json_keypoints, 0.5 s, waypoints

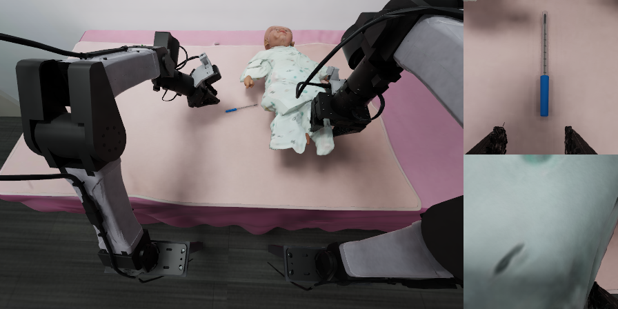R 303 -204 167, -4 8 -100, -9 -99 -7, 57. L 475 84 84, 20 -71 -67, -96 -29 2, 35. Camera 56 6 561, 41 3 -91, 4 -100 -1
{"right": {"points": [308.4, -212.9, 286.6, 306.7, -165.6, 169.8, 300.0, -241.9, 164.3]}, "left": {"points": [450.5, 169.2, 165.0, 448.7, 76.0, 84.6, 501.1, 92.0, 83.6]}}

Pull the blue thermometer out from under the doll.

{"right": {"points": [305.3, -212.5, 288.2, 300.5, -181.6, 170.9, 297.9, -218.2, 167.2]}, "left": {"points": [451.4, 168.3, 166.7, 448.9, 75.5, 85.9, 501.1, 91.2, 84.6]}}
